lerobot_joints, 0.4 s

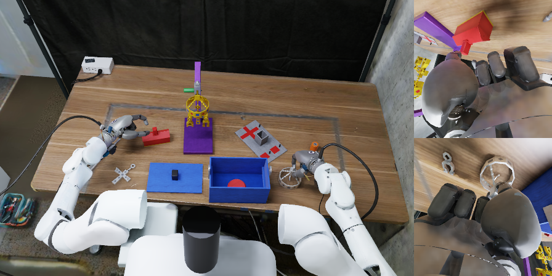R joints -89 -47 14 -127 -40 -8 33, 426 -292 72, 7 33 -94, -99 17 -1, 18, tips 13 -145 236, 16 -175 240, 17 -136 140, 37 -141 133, 51 -143 120. L joints 61 46 4 -82 8 -21 -9, 554 306 100, 27 -72 -64, 94 33 4, 33, tips -38 142 238, -36 183 239, -8 145 143, 13 145 141, 30 153 122. Camera -339 -14 1292, 59 5 -81, 9 -100 1
{"right_j1.pos": -89.3, "right_j2.pos": -46.6, "right_j3.pos": 14.0, "right_j4.pos": -127.3, "right_j5.pos": -40.2, "right_j6.pos": -7.8, "right_j7.pos": 33.4, "right_grip.pos": 19, "right_thumb_x.pos": 12.5, "right_thumb_y.pos": -145.5, "right_thumb_z.pos": 236.2, "right_index_x.pos": 16.1, "right_index_y.pos": -175.2, "right_index_z.pos": 239.7, "right_middle_x.pos": 16.8, "right_middle_y.pos": -136.0, "right_middle_z.pos": 139.7, "right_ring_x.pos": 36.6, "right_ring_y.pos": -140.5, "right_ring_z.pos": 132.6, "right_little_x.pos": 51.0, "right_little_y.pos": -143.0, "right_little_z.pos": 119.8, "left_j1.pos": 61.5, "left_j2.pos": 46.3, "left_j3.pos": 4.1, "left_j4.pos": -82.2, "left_j5.pos": 8.3, "left_j6.pos": -21.3, "left_j7.pos": -9.3, "left_grip.pos": 35, "left_thumb_x.pos": -38.0, "left_thumb_y.pos": 142.0, "left_thumb_z.pos": 237.9, "left_index_x.pos": -36.0, "left_index_y.pos": 183.2, "left_index_z.pos": 238.9, "left_middle_x.pos": -7.9, "left_middle_y.pos": 144.7, "left_middle_z.pos": 142.7, "left_ring_x.pos": 12.6, "left_ring_y.pos": 144.7, "left_ring_z.pos": 140.7, "left_little_x.pos": 29.7, "left_little_y.pos": 152.7, "left_little_z.pos": 122.1}

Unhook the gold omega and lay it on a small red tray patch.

{"right_j1.pos": -89.5, "right_j2.pos": -46.5, "right_j3.pos": 14.1, "right_j4.pos": -127.3, "right_j5.pos": -40.3, "right_j6.pos": -7.7, "right_j7.pos": 33.1, "right_grip.pos": 38, "right_thumb_x.pos": 9.5, "right_thumb_y.pos": -137.8, "right_thumb_z.pos": 239.1, "right_index_x.pos": 13.9, "right_index_y.pos": -183.8, "right_index_z.pos": 242.5, "right_middle_x.pos": 16.8, "right_middle_y.pos": -136.0, "right_middle_z.pos": 139.6, "right_ring_x.pos": 36.6, "right_ring_y.pos": -140.5, "right_ring_z.pos": 132.6, "right_little_x.pos": 51.0, "right_little_y.pos": -143.0, "right_little_z.pos": 119.8, "left_j1.pos": 61.5, "left_j2.pos": 46.3, "left_j3.pos": 4.1, "left_j4.pos": -82.2, "left_j5.pos": 8.3, "left_j6.pos": -21.3, "left_j7.pos": -9.3, "left_grip.pos": 37, "left_thumb_x.pos": -37.9, "left_thumb_y.pos": 142.2, "left_thumb_z.pos": 237.8, "left_index_x.pos": -35.8, "left_index_y.pos": 182.8, "left_index_z.pos": 238.8, "left_middle_x.pos": -7.9, "left_middle_y.pos": 144.7, "left_middle_z.pos": 142.7, "left_ring_x.pos": 12.6, "left_ring_y.pos": 144.7, "left_ring_z.pos": 140.8, "left_little_x.pos": 29.7, "left_little_y.pos": 152.7, "left_little_z.pos": 122.1}
